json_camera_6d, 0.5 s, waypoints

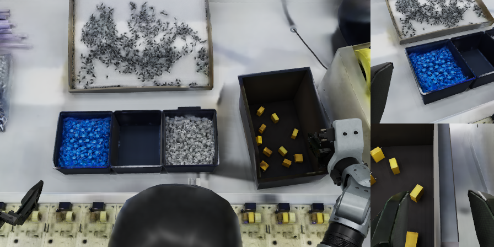R 279 25 871, -15 -53 83, 99 -9 11, 42. L -277 89 701, 37 -67 64, 93 30 -21, 82. Camera 882, -1 -45 -89
{"right": {"position": [0.279, 0.025, 0.871], "rotation": [-0.017, -0.841, -0.540, 0.989, -0.092, 0.113], "gripper": 0.042}, "left": {"position": [-0.277, 0.089, 0.701], "rotation": [0.053, -0.675, -0.736, 0.929, 0.304, -0.212], "gripper": 0.082}}

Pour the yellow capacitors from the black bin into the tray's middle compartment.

{"right": {"position": [0.279, 0.023, 0.875], "rotation": [-0.018, -0.842, -0.538, 0.990, -0.092, 0.111], "gripper": 0.036}, "left": {"position": [-0.277, 0.089, 0.701], "rotation": [0.053, -0.675, -0.736, 0.929, 0.304, -0.212], "gripper": 0.082}}
